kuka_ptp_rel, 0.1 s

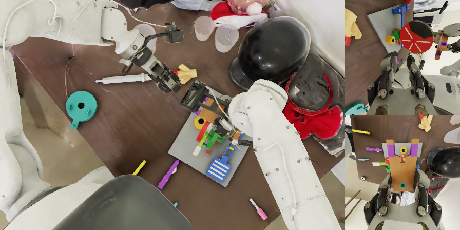R joints 30 -80 -27 -80 12 -39 58, 415 30 244, -6 23 -97, 97 23 -1, 57. L joints -24 -40 62 -88 -73 -36 -38, 404 183 166, 9 -86 -50, -6 -51 86, 23. Camera 203 -3 1264, 13 12 -98, 69 -72 0

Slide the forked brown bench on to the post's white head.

R: GRIP(15.5)
L: GRIP(23.7)
